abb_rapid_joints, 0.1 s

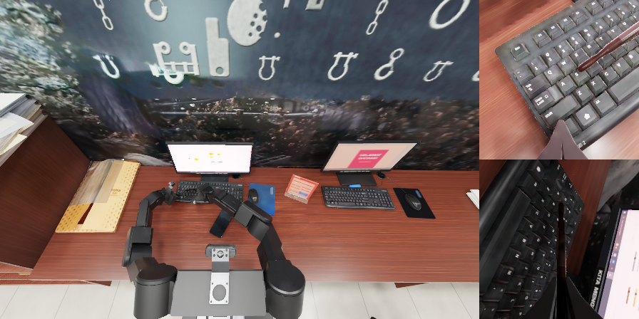R joints -52 -5 64 -57 33 33 13, 562 183 87, 57 60 -57, 49 31 81, 7. L joints 30 -33 -10 60 32 -47 -47, 546 334 47, 54 -40 -74, -62 -79 -2, 0. Camera -57 -45 1173, 62 -2 -78, -1 -100 2
T_ROB_R: MoveAbsJ [-52.0,-5.1,64.1,-56.9,33.0,32.8,12.9], vmax, fine, tool0;
T_ROB_R: g_MoveTo 7.3;
T_ROB_L: MoveAbsJ [30.0,-33.5,-9.8,59.9,32.1,-46.7,-46.6], vmax, fine, tool0;
T_ROB_L: g_MoveTo 0.0;

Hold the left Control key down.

T_ROB_R: g_MoveTo 0.0;
T_ROB_L: MoveAbsJ [28.9,-32.8,-10.1,59.3,31.2,-46.5,-45.0], vmax, fine, tool0;
